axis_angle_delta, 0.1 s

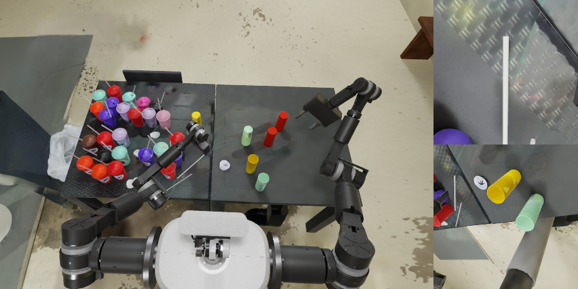R 624 -397 410, -2 48 -88, -38 -82 -44, 80. L 624 104 106, 12 -10 -99, -67 -75 -1, 79. Camera -89 -12 1413, 50 2 -87, 5 -100 1

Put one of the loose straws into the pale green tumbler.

right position: 0.0 0.0 0.0; gripper: 8.0
left position: 0.3 -0.1 -6.7; rotation: -0.71 0.70 -0.12 0.5; gripper: 8.0
